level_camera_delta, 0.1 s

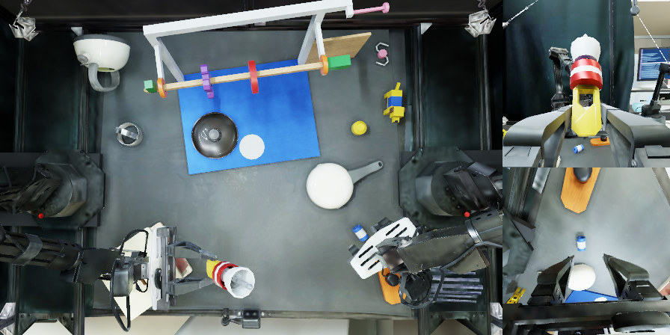R 255 794 -119, -1 100 -4, -80 -4 -60, 56. L -79 626 -149, 94 -34 0, 1 1 -100, 32. Camera 870, -1 100 6, 100 1 0

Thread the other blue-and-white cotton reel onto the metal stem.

R509513503503499498499 L500500500500500500488
